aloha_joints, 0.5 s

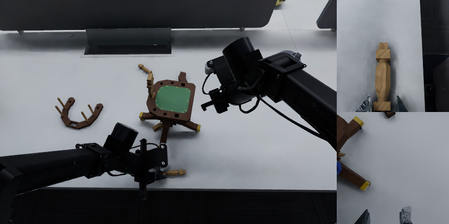R joints 26 97 87 -53 1 0, 385 -133 164, 39 17 -91, 40 -91 0, 30. L joints -33 96 41 -6 35 48, 235 37 16, 1 -70 -71, -100 -3 2, 22. Camera 4 4 707, 54 2 -84, -1 -100 -3
[-0.571, 1.678, 0.724, -0.110, 0.618, 0.831, 0.26, 0.449, 1.688, 1.520, -0.918, 0.013, -0.001, 0.34]

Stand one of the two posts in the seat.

[-0.574, 1.620, 0.751, -0.191, 0.617, 0.828, 0.00, 0.398, 1.681, 1.462, -0.867, 0.003, -0.015, 0.35]
